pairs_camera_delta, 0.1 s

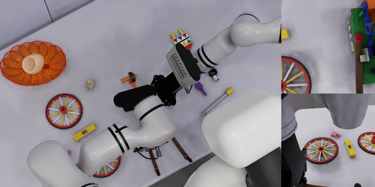R 25 21 1171, -64 52 57, -41 -86 31, 10. L 23 141 1167, -1 30 95, 96 -27 9, 9. Camera 1205, 0 -33 -94

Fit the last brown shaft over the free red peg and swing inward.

R: position x=+0 y=+0 z=+0 grip=-10 | L: position x=+5 y=-2 z=+0 rotation rx=+0.1 ry=-1.0 rz=-2.8 grip=-3
